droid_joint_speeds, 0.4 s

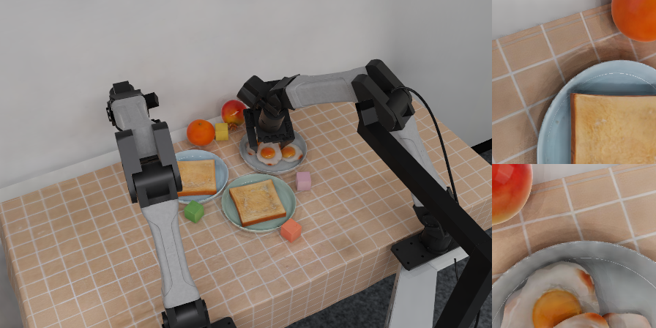R joints 29 126 96 -38 22 39, 434 -98 25, 49 -15 -86, -25 -97 3, 67. L joints -7 124 104 -53 20 9, 437 199 76, 23 -37 -90, -35 -89 28, 0. Camera -491 424 1056, 63 -31 -72, -44 -90 0

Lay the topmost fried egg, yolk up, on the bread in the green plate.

[0.00, -0.01, 0.46, -0.45, 0.00, 0.00, 0.14, 0.00, 0.00, 0.00, 0.00, 0.00, 0.00, 1.00]
